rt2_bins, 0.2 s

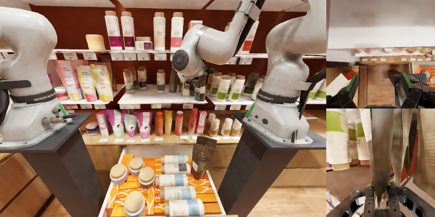R 276 -268 729, 78 -57 -25, 59 81 1, 23. L 137 683 956, 49 -1 -87, 1 -100 2, 91. Camera -427 -3 851, 89 -3 -46, -2 -100 1

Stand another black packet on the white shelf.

0 128 128 128 128 128 128 254 128 128 128 128 128 128 0
